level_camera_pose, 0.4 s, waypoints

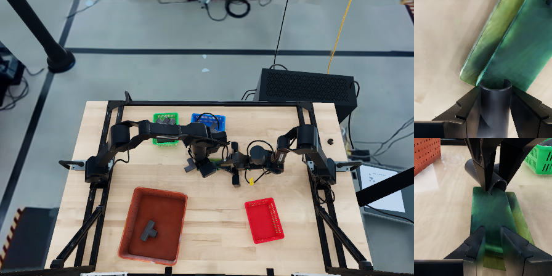R 51 1005 349, -96 28 2, 2 -1 100, 13. L -34 993 357, -2 100 -9, 48 -7 -87, 23. Camera 1031, 0 90 43, 100 0 0
R513751337404528502502499600013 L491748339498600491548493413023

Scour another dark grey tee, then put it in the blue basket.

R513752337405532502502499600012 L492730357508599492578489439000
